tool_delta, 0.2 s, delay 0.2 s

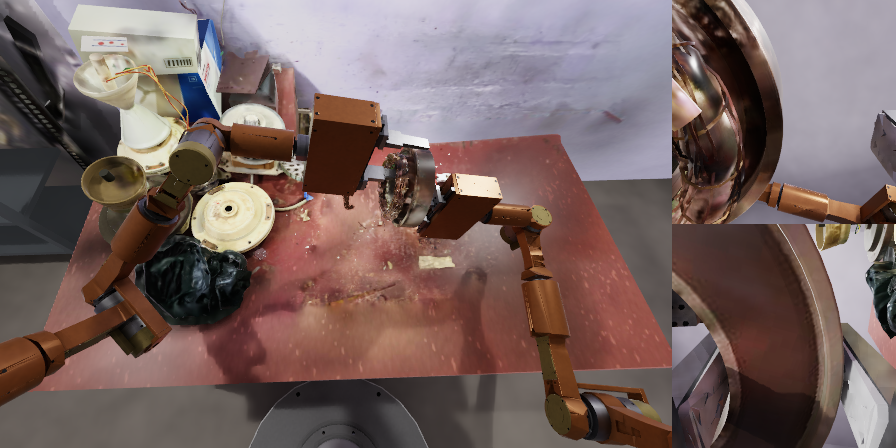R 112 497 306, -99 -16 0, -16 99 -1, 31. L 106 372 306, 98 18 0, 18 -98 -1, 64. Base. Head 0 62. Camera 722, 0 88 47, 100 0 0

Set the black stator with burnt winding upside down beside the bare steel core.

R503507490500500500469 L500515420499500499499 B500500500 E500500
